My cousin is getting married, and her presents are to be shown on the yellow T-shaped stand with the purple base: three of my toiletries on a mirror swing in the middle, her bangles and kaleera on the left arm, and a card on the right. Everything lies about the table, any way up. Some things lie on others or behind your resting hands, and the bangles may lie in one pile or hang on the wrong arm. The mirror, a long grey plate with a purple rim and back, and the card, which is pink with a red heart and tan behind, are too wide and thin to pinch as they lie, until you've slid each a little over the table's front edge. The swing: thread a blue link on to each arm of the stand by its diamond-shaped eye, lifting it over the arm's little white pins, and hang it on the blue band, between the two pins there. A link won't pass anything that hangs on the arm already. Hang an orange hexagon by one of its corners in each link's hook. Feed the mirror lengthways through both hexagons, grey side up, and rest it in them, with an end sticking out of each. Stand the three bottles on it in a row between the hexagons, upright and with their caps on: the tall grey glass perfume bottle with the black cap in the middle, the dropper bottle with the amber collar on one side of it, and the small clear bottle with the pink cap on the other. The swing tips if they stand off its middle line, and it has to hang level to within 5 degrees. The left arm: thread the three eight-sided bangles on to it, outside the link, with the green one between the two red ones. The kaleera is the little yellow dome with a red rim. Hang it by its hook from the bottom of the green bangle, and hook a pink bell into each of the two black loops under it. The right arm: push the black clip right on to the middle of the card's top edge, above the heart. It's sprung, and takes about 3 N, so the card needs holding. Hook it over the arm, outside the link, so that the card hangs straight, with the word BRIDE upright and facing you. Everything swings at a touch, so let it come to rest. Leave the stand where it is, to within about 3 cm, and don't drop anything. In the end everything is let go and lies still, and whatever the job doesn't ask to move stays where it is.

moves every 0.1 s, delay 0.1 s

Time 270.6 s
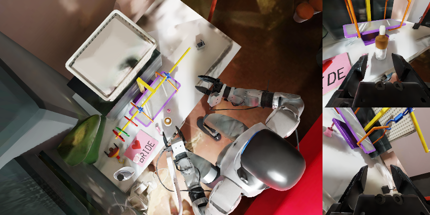C582 R536767314408516535510422562049e617736287 L508782266463529588592499539052e540745187

R518495513477495506500 L504500503
R519495514478495505500 L505500502
R519495515478496505500 L504500502
R519494516478496504500 L504500503
R518492517478496504500 L505500502
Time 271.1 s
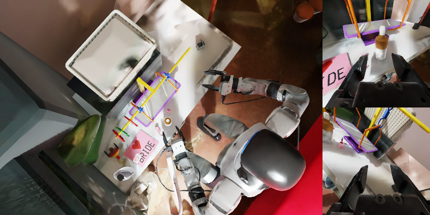C582 R543766317403519518506447585049e619731292 L508782266463529588592499539052e540745187

R518491517478496503500 L505500502
R519492517478496502500 L504500503
R514494514485499501500 L504500502
R513495515487500501500 L504500502
R513495513487499501500 L505500502
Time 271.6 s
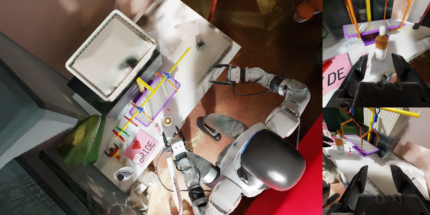C582 R548764320402519503498475597049e619728295 L508782266463529588592500539052e540745187

R514495515487500501500 L505500502
R511496513492501500500 L504500502
R510496513493501500500 L505500502
R510496514493501500500 L505500502
R511495515492501500500 L505500502
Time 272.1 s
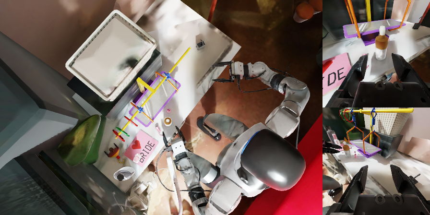C582 R551763322402518496494491599049e618728296 L508782266463529588592500539052e540745187

R511495515491501500500 L504500502
R510495514493501500500 L504500502
R508496513496502500500 L504500502
R507497511 L503499502
R505497510501503500500 L503500502
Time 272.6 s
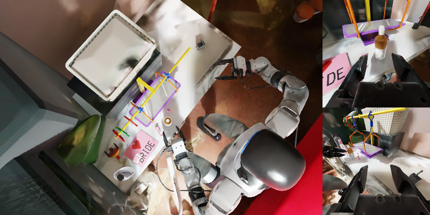C582 R553762323402517491491502600050e617728297 L508782266463529588592500539052e540745187

R505496510501503500500 L503499502
R505496510501503500500 L503499502
R504497510501503500500 L503499502
R504497510501503500500 L503500502
R504497509501503500500 L503500502
R505497509501503500500 L502500501
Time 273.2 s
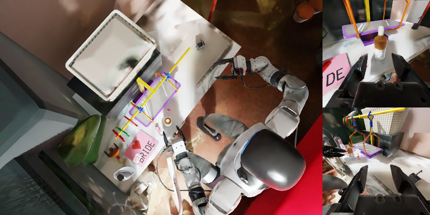C582 R553762324402518490491502600050e617728297 L509782266463528589592499538052e540745187

R505497509501503500500
R505497509501503500500
R505497509501503500500
R505497509501503500500
R504498507500503500500
R503499504
R502500502
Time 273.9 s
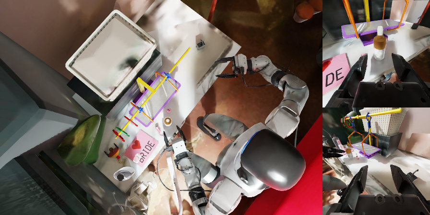C582 R554761325402517492493501600050e617727297 L509782266464528589593499538052e540746187

hold
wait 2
L497503510
L493506519
L492510520
L493512515
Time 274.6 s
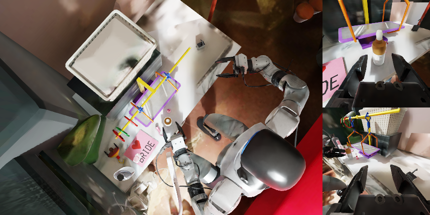C582 R554761326402517493493501600050e617727297 L507781271463527589592499538052e539747191

L494511512
L495510510
L497507505
L499504502
L500500501500500500460
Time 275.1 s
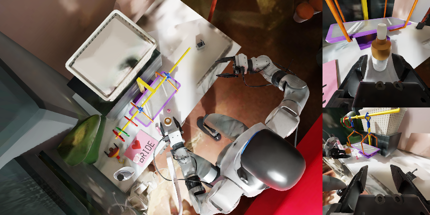C582 R554761326402518493493501600050e617727297 L505785276463529588592499538052e538749196

L499500501500500500460
L499499501500500500463
L499499501500500500470
L499499501500500500470
L499499500500500500470
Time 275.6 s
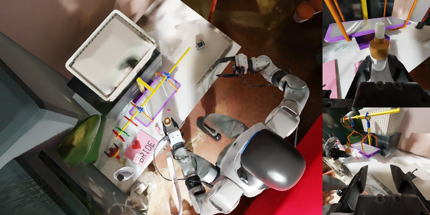C582 R554761326402518493493501600050e617727297 L506785276464529589592499538032e538749196

L499492500
L499485500
L499478501
L499476501
L498483501
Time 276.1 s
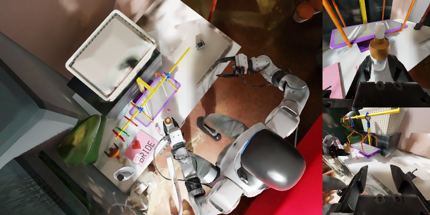C582 R554761326402518493493501600050e617727297 L506781276464530589593501537032e537748194

L498491501
L497497500
L497497500
L497497500
L497497500
L497497500
L497497500
L497497500
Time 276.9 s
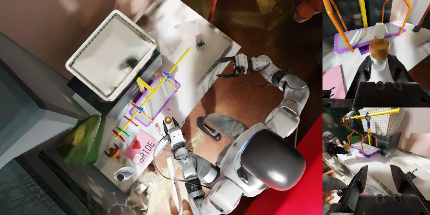C582 R554761326402518493493501600050e617727297 L506778276464530589593500537032e536748193

L498498500
hold
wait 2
Le486495498
Le472489498
L502501500e464485501
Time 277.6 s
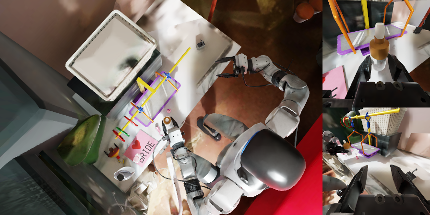C582 R554761326402518493493501600050e617727297 L505777276463528588592501538032e534747193

L506505499e466484505
L506506498500500497490e467484509
L505506498
L503507497
L501505497
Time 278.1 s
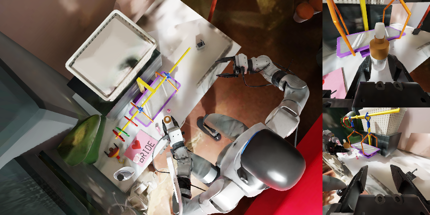C582 R554761326402518493493501600050e617727297 L506777277464528589593500537032e520740195

L498502498
L498501499
L497500499
L497501499
L498501499
L498501499
L498501499
L498501499
L498501499
L498500500
hold
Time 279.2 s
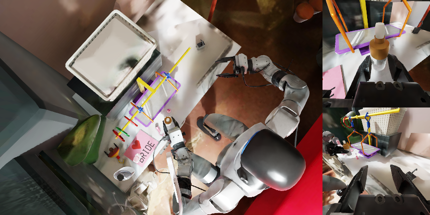C582 R554761326402518493493501600050e617727297 L506778276464529589593499537032e520740195

hold
L497487504499493500490
L496475507499487500490
L496469509499484500490
L494471509499483500490
L492477509499482500490
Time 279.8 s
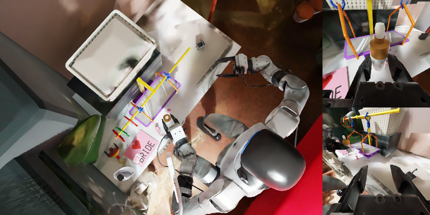C582 R554761326402518493493501600050e617727297 L504770278451530582586500551032e519741197

L488481509499481500490
L484486508500480501490
L481490508500479501490
L479495507499480501490
L479499506499482502490
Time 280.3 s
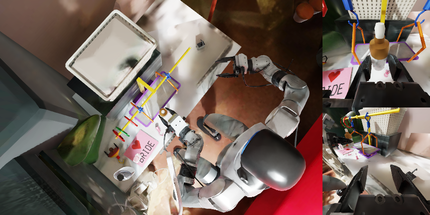C582 R554761326402518493493501600050e617727297 L499764282429530564567499574032e521744207

L484500504499487502490
L487501503500491502490
L488498504501493502490
L489497505501494502490
L490497505501494503490
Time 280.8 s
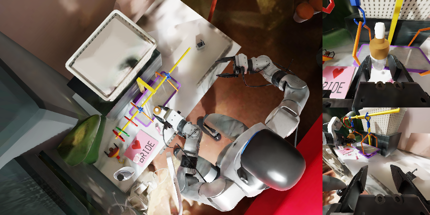C582 R554761326402518493493501600050e617727297 L493766284419531550553501585032e523746214

L490498505501494503490
L491497505501495503490
L492496504501496502490
L495495503501498502490
L498495503
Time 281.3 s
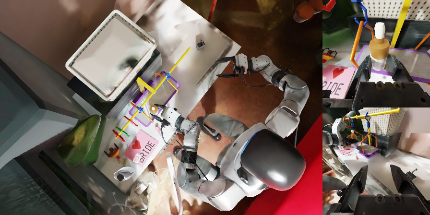C582 R554761326402518493493501600050e617727297 L490767284415531543546501589032e524747218

L499495503
L500494504
L500494504
L500494504
L500494504
L500494504
L500494504
L500496502
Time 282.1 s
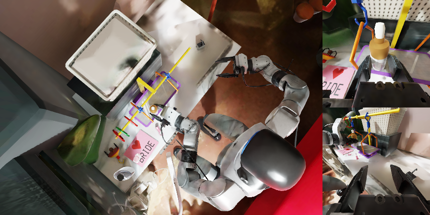C582 R554761326402518493493501600050e617727297 L490766285415530543545501589032e524747218

L500498501
hold
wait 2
L491500502500494500490
L483501504500487500490
L478501504500484500490
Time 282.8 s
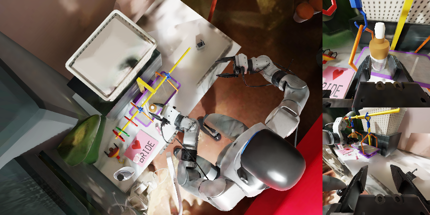C582 R554761326402518493493501600050e617727297 L488765286413529540542501591032e524746220

L478503501500484501490
L484504498500489501490
L491504498500494500490
L496502498
L499501501
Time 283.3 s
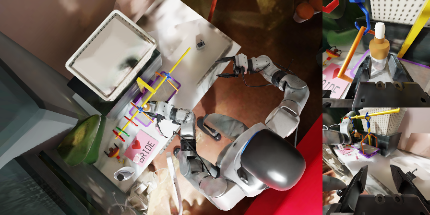C582 R554761326402518493493501600050e617727297 L482767286408529525526501596032e526745229

L500501501
L500503501
L501503502
L501503501
L501503501
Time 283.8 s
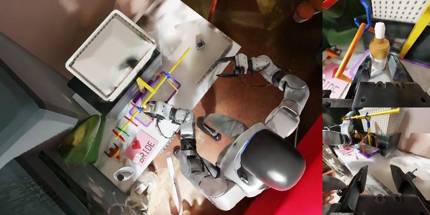C582 R554761326402518493493501600050e617727297 L482768286407529524525500597032e527745229

L501502501
L501502501500500501514
L501501501500501501512
L501500501500501500509
hold
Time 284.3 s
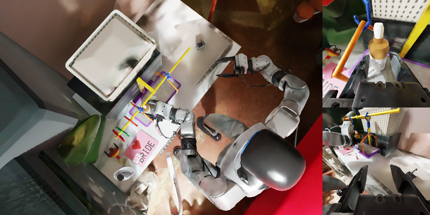C582 R554761326402518493493501600050e617727297 L481768286407528524525500597042e527745230

L502501501e504502500
L501502500e504502500
L509500498
L517498497499502501500
L523498496499506501500
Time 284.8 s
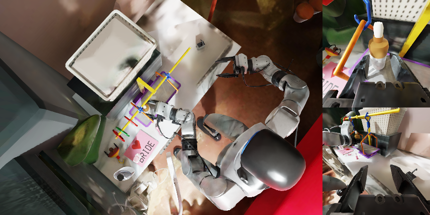C582 R554761326402518493493501600050e617727297 L483768286407529524525500597043e528746228

L522497497500510501500
L519497498500510500500
L515498501500508500500
L514499501500507500500
L512501499499507499500
